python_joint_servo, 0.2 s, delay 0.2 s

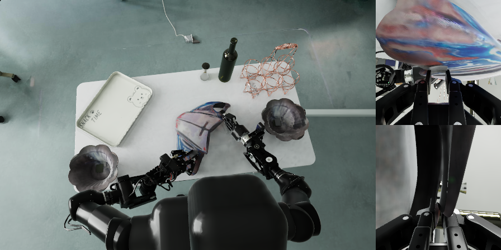R joints 18 -11 44 55 -52 5 23, 479 -146 66, 86 47 -20, 19 6 98, 10. L joints -24 32 -11 -110 131 -4 19, 277 21 96, 51 -71 -49, 79 61 -7, 26. Camera 74 49 1166, 31 -1 -95, -8 -100 -1
right.servo_j([0.322, -0.190, 0.769, 0.966, -0.914, 0.095, 0.395])
right.gripper.move(0.010)
left.servo_j([-0.418, 0.561, -0.186, -1.917, 2.280, -0.069, 0.340])
left.gripper.move(0.026)

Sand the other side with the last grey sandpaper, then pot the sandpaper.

right.servo_j([0.319, -0.190, 0.763, 0.956, -0.914, 0.098, 0.382])
right.gripper.move(0.000)
left.servo_j([-0.488, 0.537, -0.105, -1.943, 2.305, -0.107, 0.373])
left.gripper.move(0.000)
